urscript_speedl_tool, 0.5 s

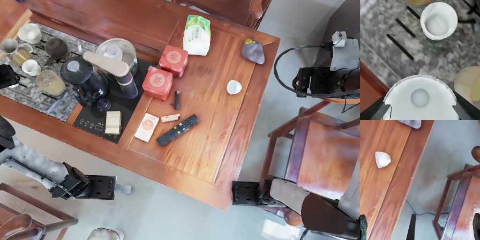R 352 503 266, 2 88 47, 100 -2 -1, 98. L -610 726 389, -17 89 43, 92 -1 39, 53. Camera 819, 1 95 31, 100 -1 0

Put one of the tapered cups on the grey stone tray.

speedl(in_tool([0.000, 0.000, 0.000, 0.00, 0.00, 0.00]), a=5) # right
rq_move(0) # right
speedl(in_tool([0.090, -0.065, 0.094, 0.03, 0.00, -0.06]), a=5) # left
rq_move(126) # left
